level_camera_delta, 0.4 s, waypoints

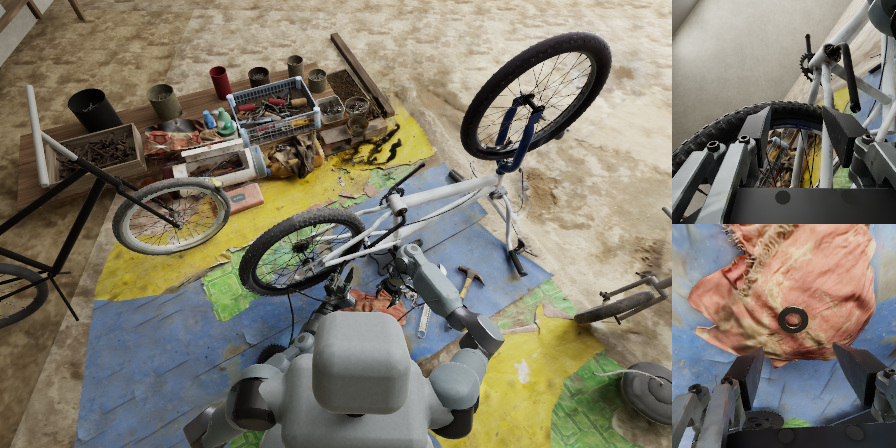R 194 1470 526, -24 94 -23, 69 0 -73, 61. L 42 1141 534, 41 -7 91, 57 80 -20, 44. Camera 1635, 0 85 52, 100 0 0

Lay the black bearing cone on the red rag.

done
